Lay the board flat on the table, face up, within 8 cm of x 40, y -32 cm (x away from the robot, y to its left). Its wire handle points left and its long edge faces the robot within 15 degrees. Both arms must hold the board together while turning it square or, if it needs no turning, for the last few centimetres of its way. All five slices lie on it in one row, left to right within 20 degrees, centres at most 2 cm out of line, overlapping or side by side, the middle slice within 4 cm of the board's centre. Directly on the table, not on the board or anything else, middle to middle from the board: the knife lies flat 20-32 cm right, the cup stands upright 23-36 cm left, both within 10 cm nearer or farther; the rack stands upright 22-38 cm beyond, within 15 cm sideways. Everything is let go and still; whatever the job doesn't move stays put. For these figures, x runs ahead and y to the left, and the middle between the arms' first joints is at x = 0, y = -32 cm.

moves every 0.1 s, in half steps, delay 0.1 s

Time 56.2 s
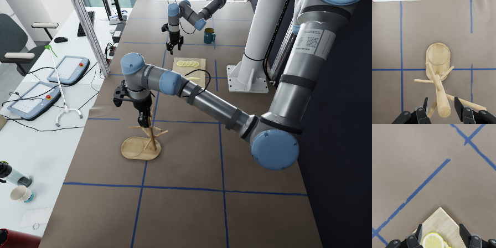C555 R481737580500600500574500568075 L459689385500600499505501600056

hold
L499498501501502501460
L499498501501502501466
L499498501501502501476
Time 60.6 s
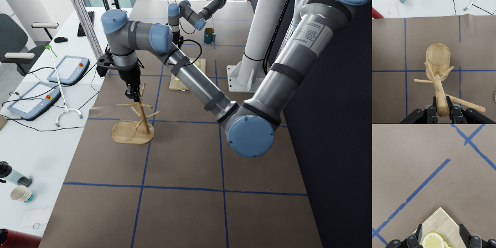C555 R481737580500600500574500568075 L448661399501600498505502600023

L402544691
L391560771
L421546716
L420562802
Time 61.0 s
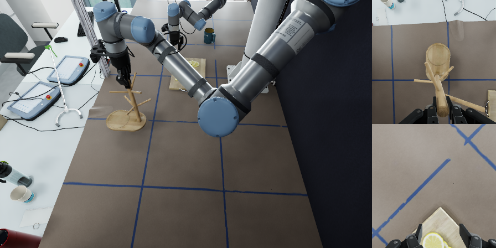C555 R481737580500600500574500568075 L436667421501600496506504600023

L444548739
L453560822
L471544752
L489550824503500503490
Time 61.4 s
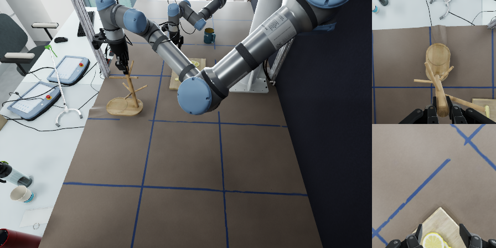C555 R481737580500600500574500568075 L428675458501600496506504600023

L499536752
L519540806
L520526733
L539526763507500501490
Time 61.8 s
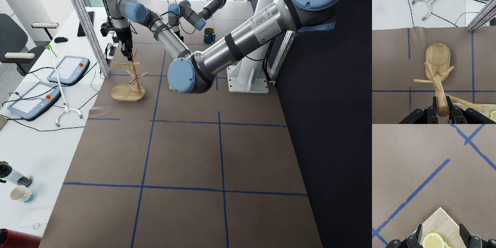C555 R481737580500600500574500568075 L428680491501600496505504600023

L550520758507500501490
L543514702507500501490
L539508664
L526502606
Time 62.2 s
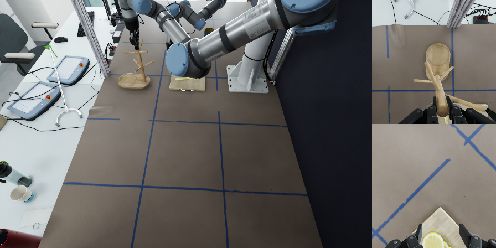C555 R481737580500600500574500568075 L432683515500600498505502600023

L517500565
L508498537
L504496521
L501496513
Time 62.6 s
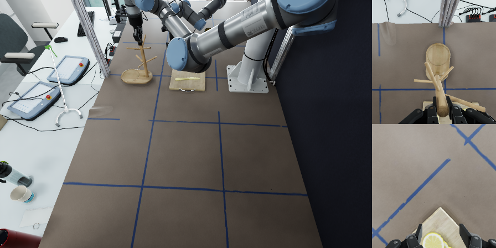C555 R481737580500600500574500568075 L435684525500600499505501600023

L500494508
L499496504
hold
hold
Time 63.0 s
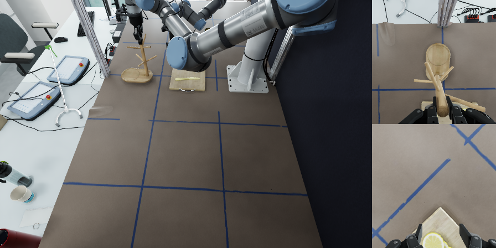C555 R481737580500600500574500568075 L435683526500600500505500600023

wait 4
L500502497
L500504497
L500506497
L500508497
L500510497
L501510499
L501512499
L501512499
L501514499
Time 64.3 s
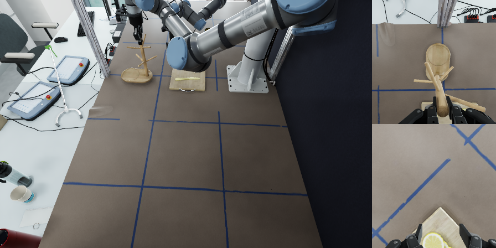C555 R481737580500600500574500568075 L434684526500600500505500600023

L501514499
L501516499
L503516500
L503516500
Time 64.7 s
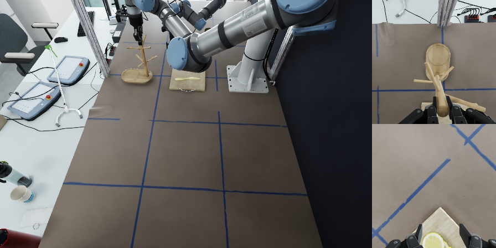C555 R481737580500600500574500568075 L434685526500600500505500600023

L503514500
L503514500
L501514499
L501512499
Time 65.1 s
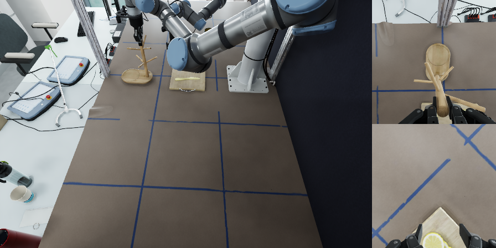C555 R481737580500600500574500568075 L434686526500600500505500600023

L501512499
L503512500
L503512500
L503512500
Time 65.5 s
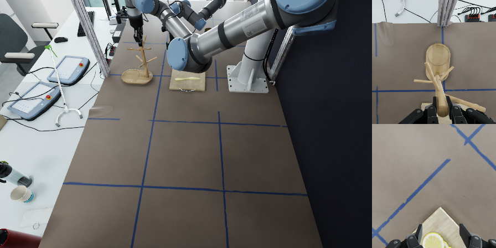C555 R481737580500600500574500568075 L434686526500600500505500600023

L503512500
L501512499
L501512499
L501512499
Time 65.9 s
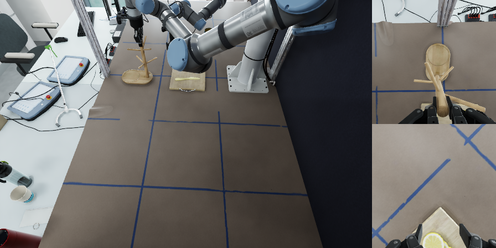C555 R481737580500600500574500568075 L434687526500600500505500600023

L503512500
L503512500
L503512500
L503512500
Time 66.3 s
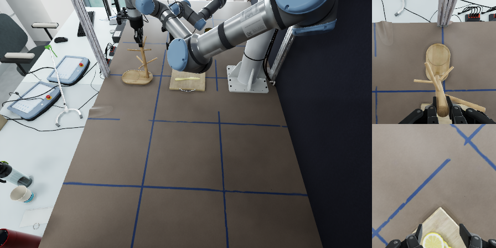C555 R481737580500600500574500568075 L434688526500600500505500600023

L503512500
L501512499
L501512499
L501512499
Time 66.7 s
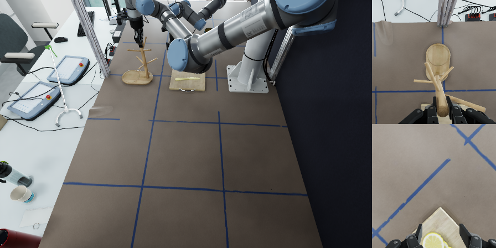C555 R481737580500600500574500568075 L434688526500600500505500600023

L501512499
L503512500
L503512500
L503512500
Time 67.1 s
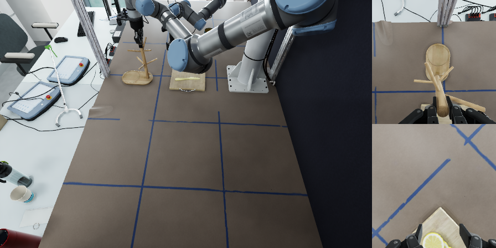C555 R481737580500600500574500568075 L434689526500600500505500600023

L500500500
hold
L501498499
L503496500
L503496500
L501496501
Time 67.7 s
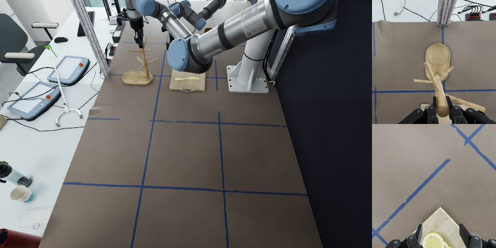C555 R481737580500600500574500568075 L435689526500600500505500600023

L503496503
L501496504
L501496504
L500496503501500501532
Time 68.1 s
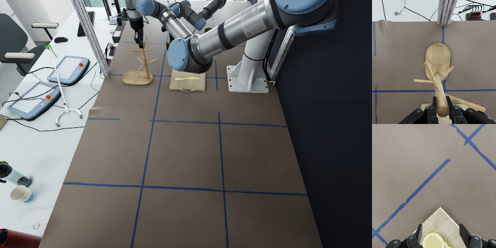C555 R481737580500600500574500568075 L435689526500600500505500600023

L500496503501500501532
L500498503501500501532
L500500500500500500532
L500464497500500500531
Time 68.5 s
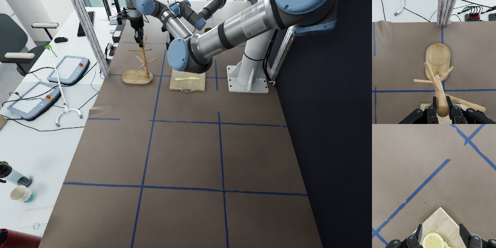C555 R481737580500600500574500568075 L435688527499600500505500600032

L500428497500500500516
L500392497
L500366500
L501392499
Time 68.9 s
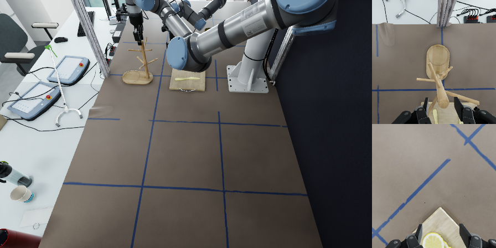C555 R481737580500600500574500568075 L435679527499600500505500600055

L501424499
L501456499
L501478499
L500488500
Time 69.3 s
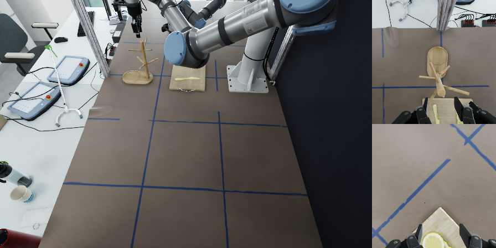C555 R481737580500600500574500568075 L435670526499600500505500600055

L500494500
hold
hold
L499504499
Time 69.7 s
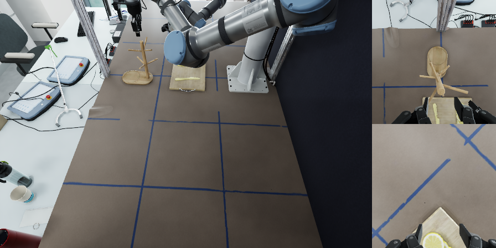C555 R481737580500600500574500568075 L435669526499600500505500600055

L499504499
L499504499
L499504499
L499504499
L500504500
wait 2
L500506489
L497512460
L495524415
L492534359499500499500
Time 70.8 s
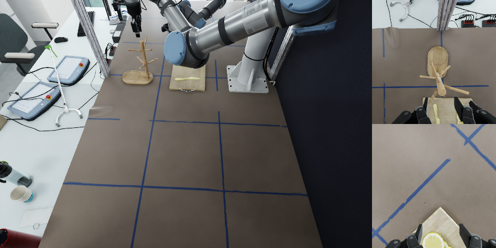C555 R481737580500600500574500568075 L435671524499600500505500600055

L494542301
L504548248497500500500
L508538292
L524536260
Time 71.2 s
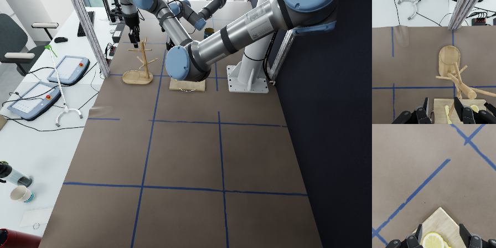C555 R481737580500600500574500568075 L434675504500600500505500600055

L545532230
L542522281
L566518246499502499500
L596510225
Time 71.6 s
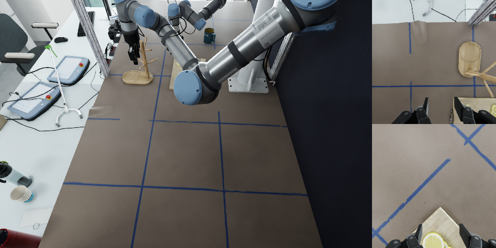C555 R481737580500600500574500568075 L438680472499600499505501600055

L583506277
L611498257
L638488250
L617486302
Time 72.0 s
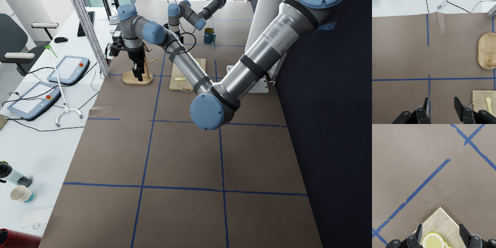C555 R481737580500600500574500568075 L448681445500600498506502600055

L641478296
L659468303
L631472348
L645466354503498500500
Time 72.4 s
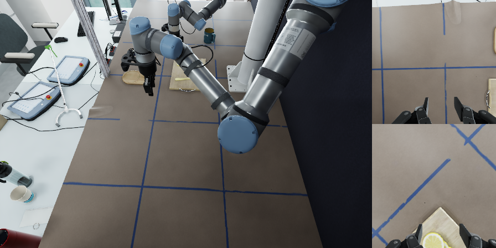C555 R481737580500600500574500568075 L467678417500600498506502600055

L649464369
L650462379
L639462399
L609468425
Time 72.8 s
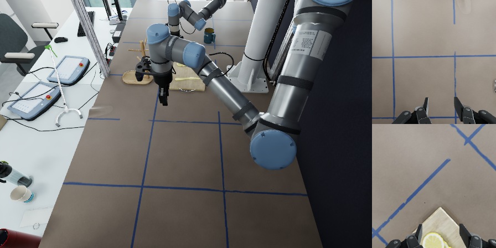C555 R481737580500600500574500568075 L484674401500600499505501600055

L572478454
L543486475
L521492487
L511496494
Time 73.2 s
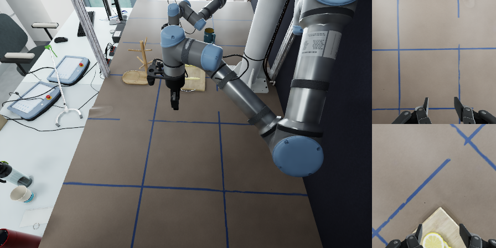C555 R481737580500600500574500568075 L492672396500600499505501600055

L506496497
L503498500
hold
hold
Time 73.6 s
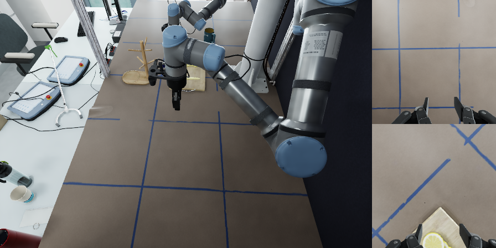C555 R481737580500600500574500568075 L493672395500600499505501600055

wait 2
R501502493500496500500
R504504467500484500500
R512508429500466500500
R522512383500446500500
R532512342501428499500
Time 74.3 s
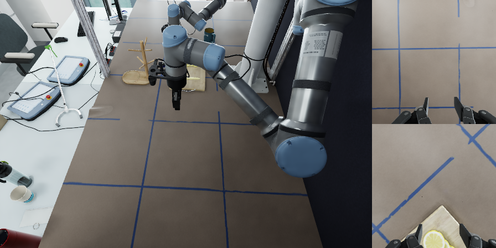C555 R482738576500600500570500572075 L493672395500600500505500600055

R543510308501414499500
R556506284501404499500
R567500275500400500500
R574494277500400500500
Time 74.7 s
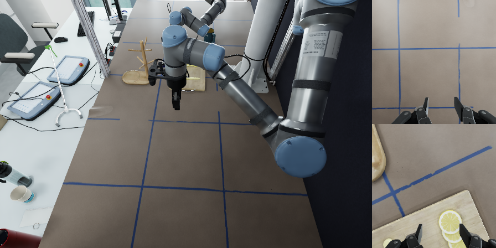C555 R487739552500600500537499593075 L493672395500600500505500600055

R574490294500408500500
R570486324500420500500
R556488366500440500500
R537490412500460500500
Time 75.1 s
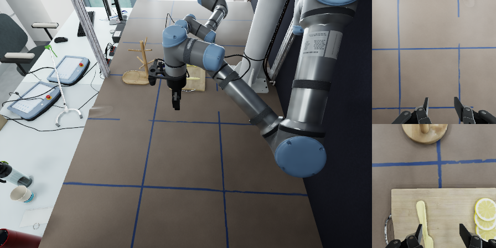C555 R495738528500600500501500600075 L493672395500600500505500600055

R523494449500478500500
R513496473500488500500
R507498484
R503498492
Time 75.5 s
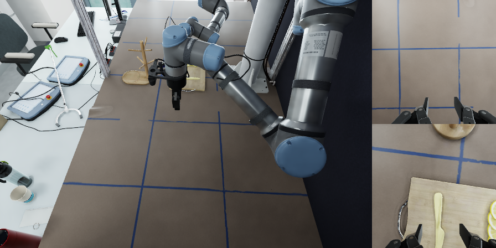C555 R498737523500600500492500600075 L493672395500600500505500600055

R503500494
hold
hold
hold
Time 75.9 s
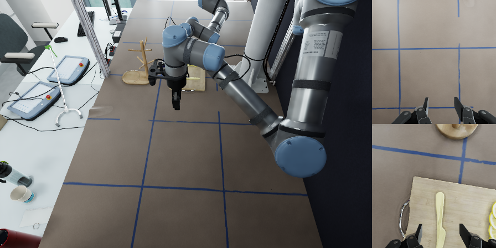C555 R498737522500600500491500600075 L493672395500600500505500600055

hold
hold
R499510501500502500467
R499518504500504500467
R499524504500506500467
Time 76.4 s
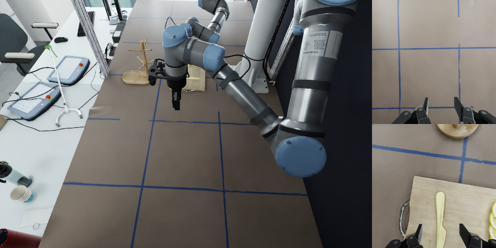C555 R498738522500600501491499600075 L493672395500600500505500600055

R499524504500506500490
R499528504500504500478
R500528506500504500493
R500528506
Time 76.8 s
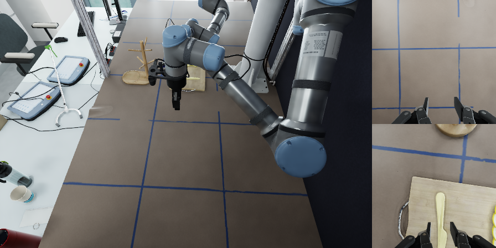C555 R498740522500600500493500600042 L493672395500600500505500600055

R501526504
R500526503
R500524503
R499522504
